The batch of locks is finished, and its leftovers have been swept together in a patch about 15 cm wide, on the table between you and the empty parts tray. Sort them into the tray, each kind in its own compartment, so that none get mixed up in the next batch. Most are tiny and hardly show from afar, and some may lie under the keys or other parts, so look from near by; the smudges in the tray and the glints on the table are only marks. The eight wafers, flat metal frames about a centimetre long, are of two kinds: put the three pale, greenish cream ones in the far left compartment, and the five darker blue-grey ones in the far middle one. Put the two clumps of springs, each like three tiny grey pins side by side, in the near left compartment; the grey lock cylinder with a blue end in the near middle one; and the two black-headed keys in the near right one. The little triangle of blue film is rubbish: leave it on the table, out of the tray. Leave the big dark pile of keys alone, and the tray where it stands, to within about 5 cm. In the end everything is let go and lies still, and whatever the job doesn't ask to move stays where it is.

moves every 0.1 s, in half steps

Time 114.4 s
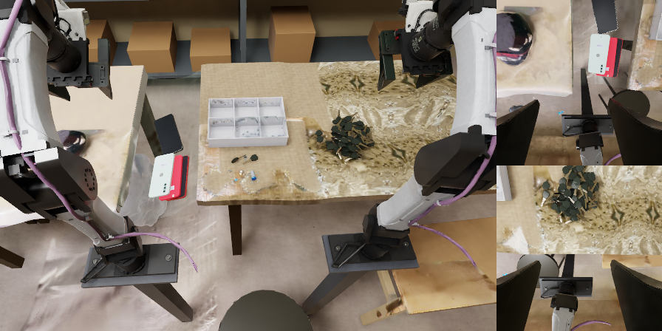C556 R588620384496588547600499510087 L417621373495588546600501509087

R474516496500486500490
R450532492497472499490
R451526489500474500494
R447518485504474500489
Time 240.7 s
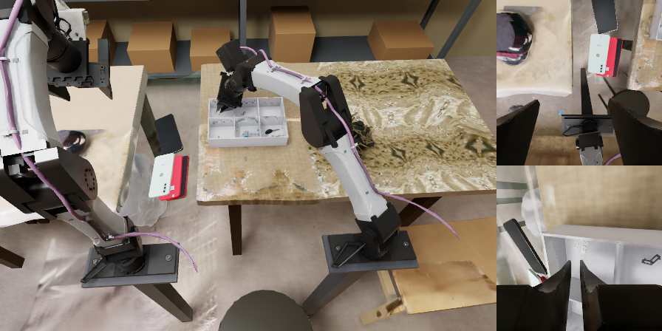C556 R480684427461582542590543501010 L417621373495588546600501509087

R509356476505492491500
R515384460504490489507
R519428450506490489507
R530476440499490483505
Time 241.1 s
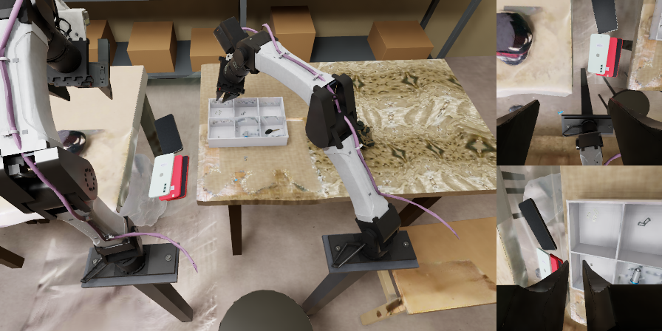C556 R483667419463584540592538505016 L417621373495588546600501509087

R541504431494492477500
R544514429493492475500
R543510432494492477500
R542502432494492478500
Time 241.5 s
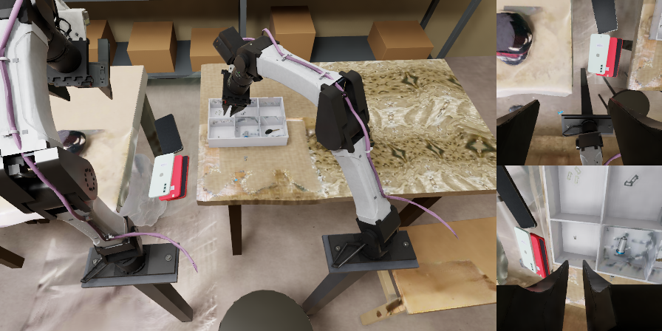C556 R488670408470590533595529508017 L417621373495588546600501509087

R543498432494492478500
R542500434494494478500
R542502432494492478500
R545506431494492477500
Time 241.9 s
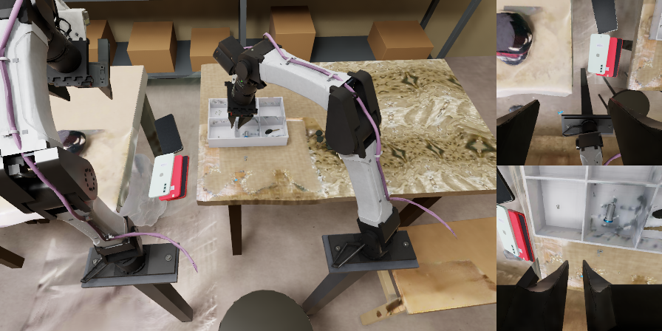C556 R495670394479594526598519511017 L417621373495588546600501509087

R544508433494492478500
R534532449494494477500
R528552465494494477500
R525564473491494476500
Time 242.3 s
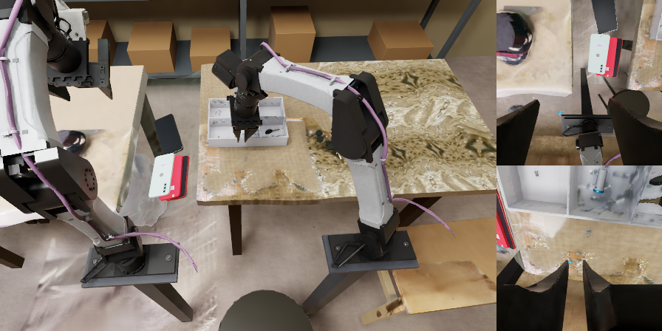C556 R499673384487597521598510515017 L417621373495588546600501509087

R524566480491494476500
R517554490493496481500
R516562492492498482500
R515566495492500484500
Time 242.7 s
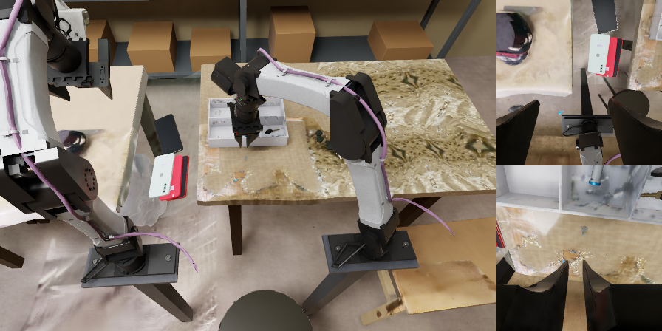C556 R500677383490598519598507516017 L417621373495588546600501509087

R512568497492500484500
R511564499493500485500
R509560500494500487500
R511558499496500486500
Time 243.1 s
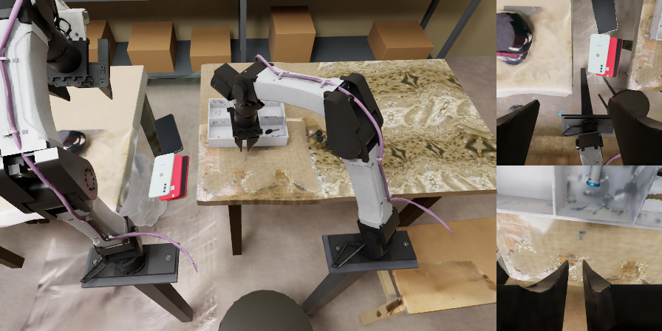C556 R501681382492598518599505516017 L417621373495588546600501509087

R511558499494500487500
R510558498494500487500
R510554498494500487500
R512548497494500487500
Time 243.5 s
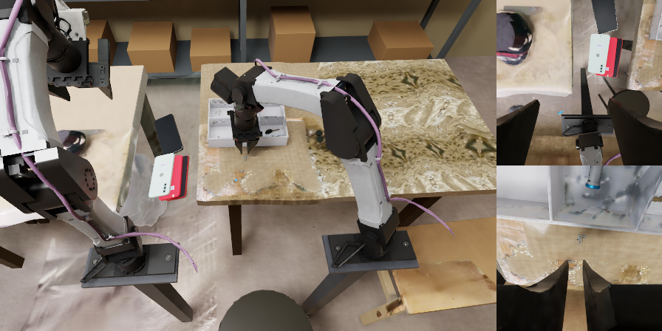C556 R501683382493598518599504516017 L417621373495588546600501509087

R510542498495500489500
R510540498497498488500
R508540498497500488500
R509538500497500488500
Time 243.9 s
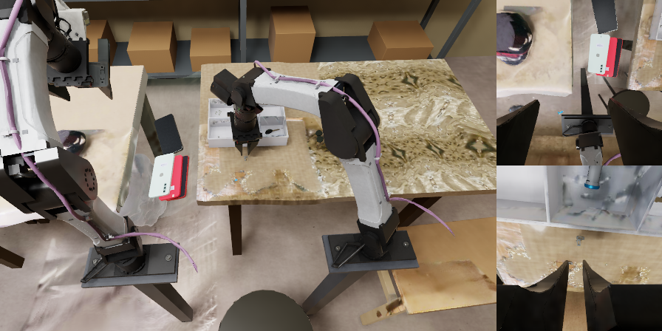C556 R501686382495598517599503516017 L417621373495588546600501509087

R509532500496500491500
R505516502
R501504502
hold
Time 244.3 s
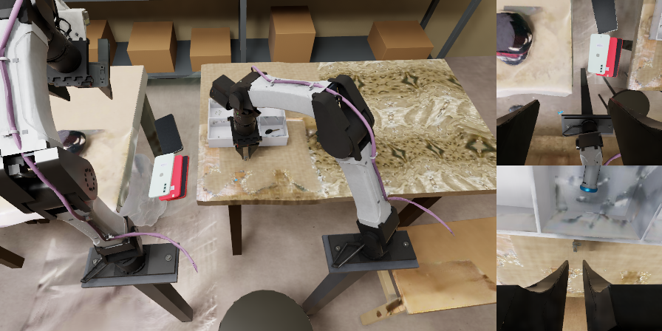C556 R502689382498599516599500516017 L417621373495588546600501509087

hold
R499506503
R499514503
R498518501
R500514500
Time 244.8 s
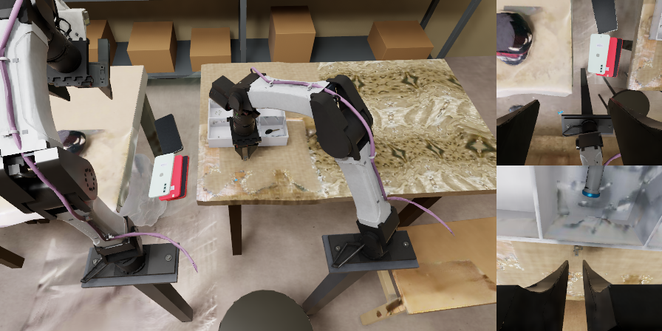C556 R502690382497599516599500516017 L417621373495588546600501509087

R503518497
R503520497
R503524497
R505522496
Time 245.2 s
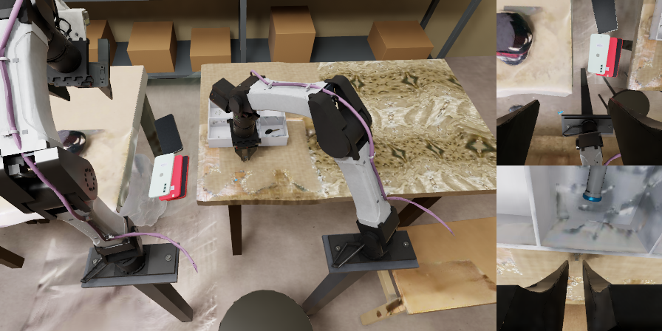C556 R501692383497599516599500516017 L417621373495588546600501509087

R505516496
R505510497
R504506498
R503506497
R503506497
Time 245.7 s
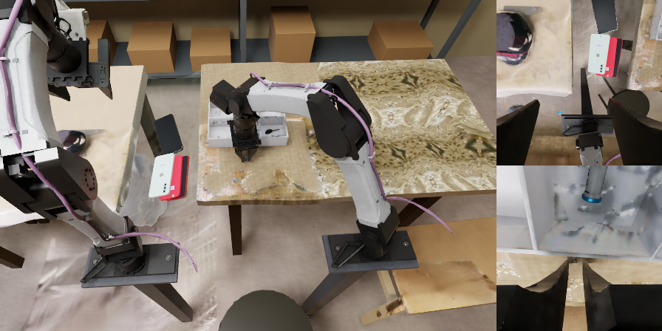C556 R502693382498599516599500516017 L417621373495588546600501509087

R503506497
R502504499
R501504497
R501504497
R501504497
R502504499
R502504499
R501504497
R501504497500500500494
R502502499500500500494
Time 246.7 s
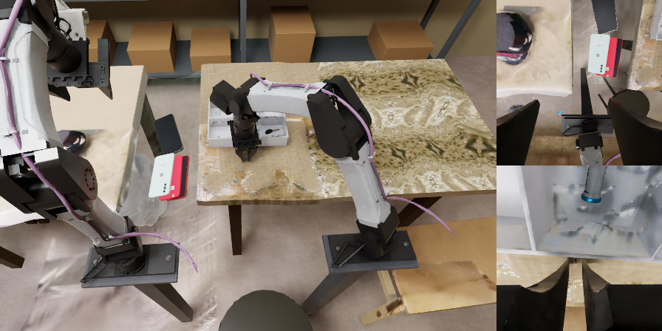C556 R502693382498599516599500517014 L417621373495588546600501509087

R500502500500500500491
R499502498498500501493
R498502496498500501494
R497502497
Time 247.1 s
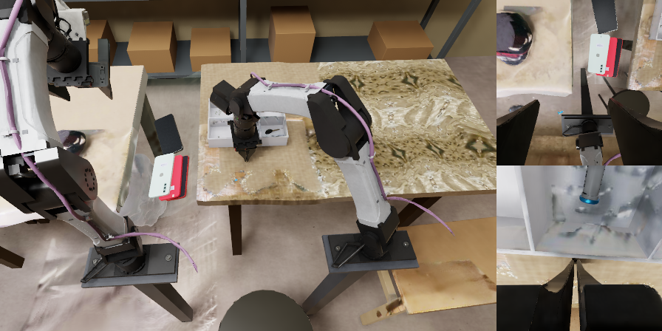C556 R502693383498599517598499517003 L417621373495588546600501509087

R496502495
R497502497
R497502497498502501504
R497502497
R497502497
R497502497
R497502497
R497502497
R497502497
R487458506505502511500
R478416515514502520500
R480384523520488519500
R483352530526474519500
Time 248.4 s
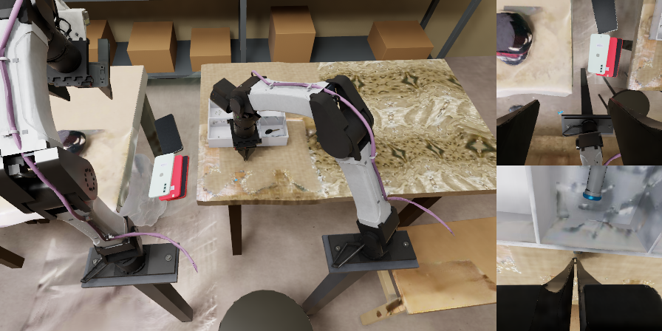C556 R502690382496598517598501519003 L417621373495588546600501509087

R486358559530466517500
R486380588532462516500
R494410588527464512500
R507430596525466506500
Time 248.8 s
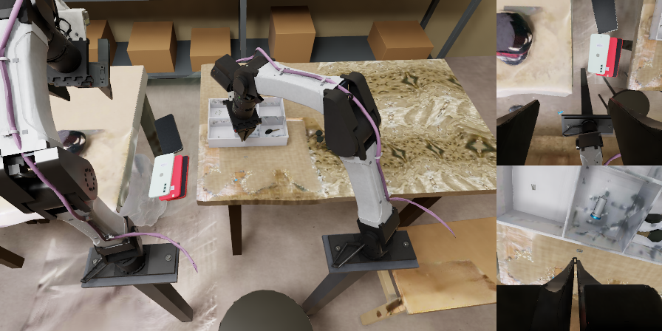C556 R499678392486595526594504535003 L417621373495588546600501509087

R506448599523464503500
R504462591521464502500
R507468592520464500500
R505462597521462502500
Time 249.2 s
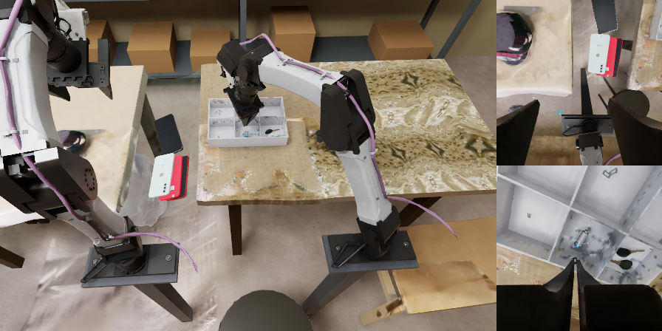C556 R500676405482593530587501549003 L417621373495588546600501509087

R501458594521464503500
R504458595521464503500
R506462594521462502500
R504466586519464502500
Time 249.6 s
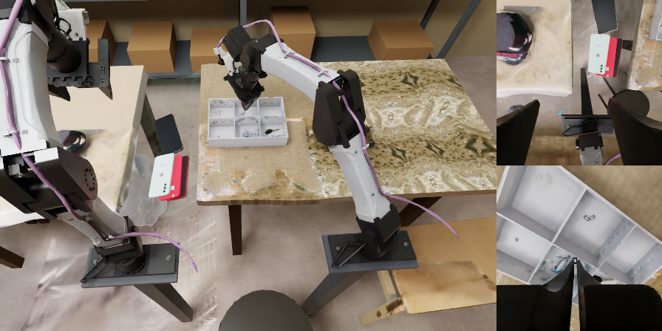C556 R501675420476591534579497562003 L417621373495588546600501509087

R507492572520464500500
R504510557518466501500
R502518547518468501500
R508520527510476498500
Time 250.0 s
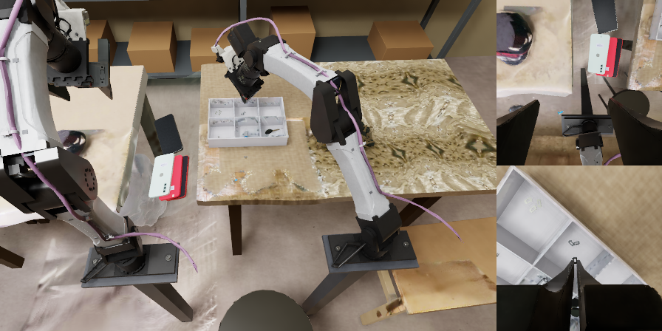C556 R500678429470587538570493571003 L417621373495588546600501509087

R508526512505484497500
R503520507504488498500
R502514504502492499500
R500506504503494501500
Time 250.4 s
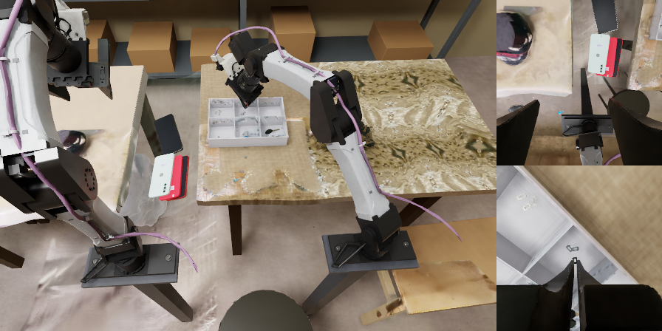C556 R500684429469587537565492576003 L417621373495588546600501509087

R498506505
R499506503
R497504503
R496504502
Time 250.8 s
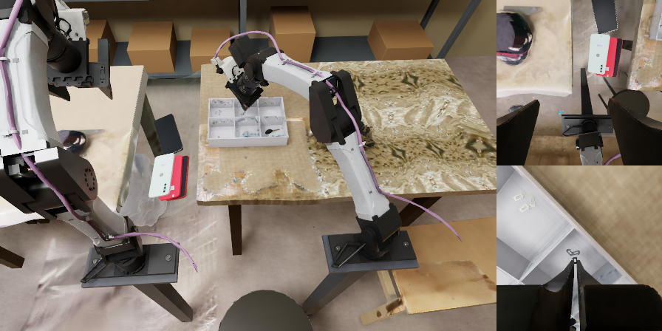C556 R500687429468587537565492576003 L417621373495588546600501509087

R495502503
R496498502503496501514
R497494503503496501506
R499490503
